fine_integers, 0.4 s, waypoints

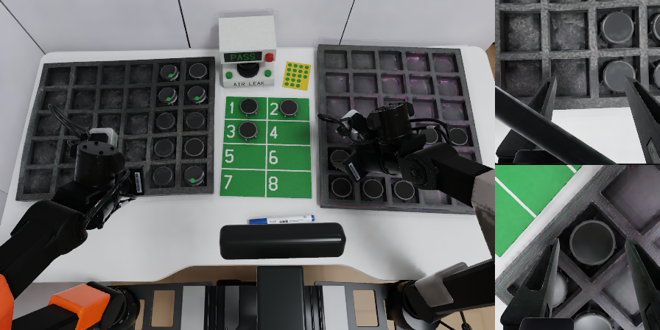R 301 -186 59, 41 36 -84, 66 -75 0, 56. L 259 272 124, 64 -1 -77, -1 -100 0, 59. Camera 9 25 790, 35 1 -94, -2 -100 -2
30124,-18573,5887,-26554,-9912,-7804,5566,25932,27168,12357,29439,-167,10736,5887

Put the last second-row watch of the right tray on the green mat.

30036,-18721,3288,-26572,-9903,-7761,5526,25950,27194,12355,29445,-151,10736,6032
